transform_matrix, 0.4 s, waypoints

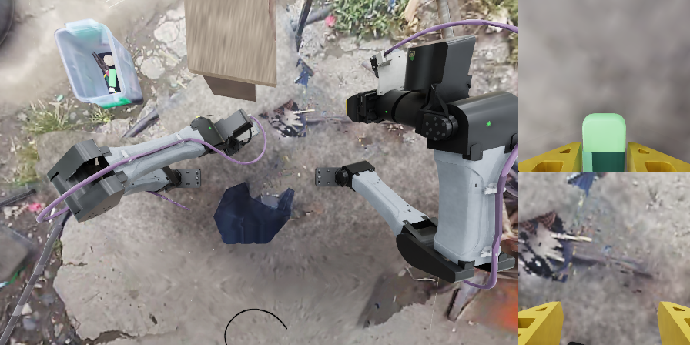R 200 -261 244, 41 10 -91, 24 -97 1, 52. L 138 78 13, 9 -18 -98, -89 -46 1, 21. Camera 47 -6 725, -4 0 -100, -1 -100 0
right matrix: 0.880 0.243 0.408 0.200 0.223 -0.970 0.097 -0.261 0.419 0.005 -0.908 0.244; gripper: 0.052
left matrix: 0.454 -0.887 0.089 0.138 -0.868 -0.462 -0.183 0.078 0.203 0.006 -0.979 0.013; gripper: 0.021

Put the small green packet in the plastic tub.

right matrix: 0.880 0.243 0.407 0.200 0.223 -0.970 0.097 -0.261 0.419 0.006 -0.908 0.245; gripper: 0.053
left matrix: 0.526 -0.842 0.124 0.149 -0.830 -0.539 -0.143 0.114 0.187 -0.027 -0.982 0.063; gripper: 0.000
